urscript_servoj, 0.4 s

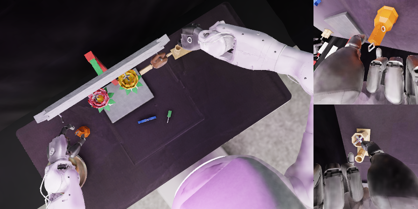R joints 109 -46 -37 75 -130 5 14, 574 -302 125, 28 -41 -87, -80 -59 2, 31, tips -52 -74 196, -48 -114 197, -27 -77 97, -7 -80 91, 11 -88 81. L joints 62 -61 12 73 -80 -2 3, 537 324 89, 16 -47 -87, 94 33 0, 41, tips -52 70 195, -50 120 195, -27 77 97, -6 80 92, 12 87 83. Camera 379 24 1045, 6 -5 -100, -58 -81 0
servoj([1.9002, -0.8025, -0.6481, 1.3116, -2.2728, 0.0859, 0.2411]) # right
rq_move(171) # right
set_thumb([-0.052, -0.074, 0.196]) # right
set_index([-0.048, -0.114, 0.197]) # right
set_middle([-0.027, -0.077, 0.097]) # right
set_ring([-0.007, -0.080, 0.091]) # right
set_little([0.011, -0.088, 0.081]) # right
servoj([1.0904, -1.0632, 0.2058, 1.2699, -1.3935, -0.0362, 0.0598]) # left
rq_move(147) # left
set_thumb([-0.052, 0.070, 0.195]) # left
set_index([-0.050, 0.120, 0.195]) # left
set_middle([-0.027, 0.077, 0.097]) # left
set_ring([-0.006, 0.080, 0.092]) # left
set_little([0.012, 0.087, 0.083]) # left

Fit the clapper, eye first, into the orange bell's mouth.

servoj([1.9149, -0.7721, -0.7136, 1.2811, -2.2299, 0.0417, 0.2227]) # right
set_thumb([-0.052, -0.073, 0.196]) # right
set_index([-0.049, -0.115, 0.197]) # right
servoj([1.0822, -1.0451, 0.2014, 1.2444, -1.3976, -0.0470, 0.0747]) # left
rq_move(139) # left
set_index([-0.050, 0.119, 0.195]) # left
